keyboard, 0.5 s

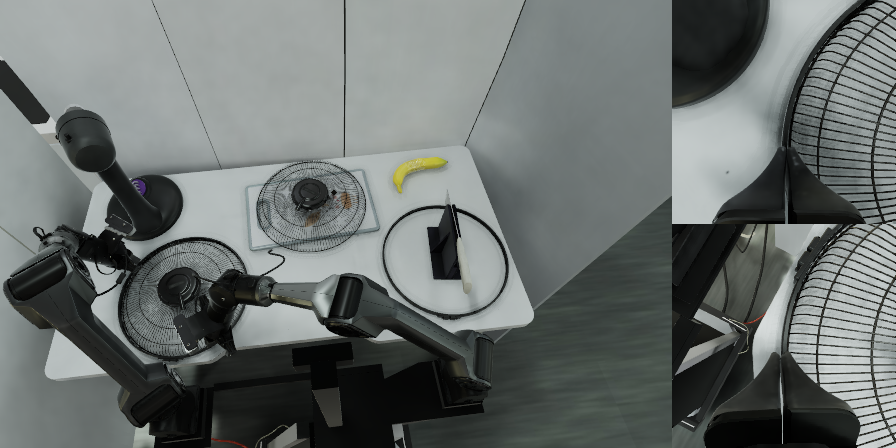R -313 905 249, -38 89 -23, -58 -4 81, 0. L -553 904 460, 15 95 27, 86 0 -50, 0. Camera 940, -2 85 53, 100 2 0

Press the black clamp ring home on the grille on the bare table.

R> a1 f15 w2 L> f13 w1
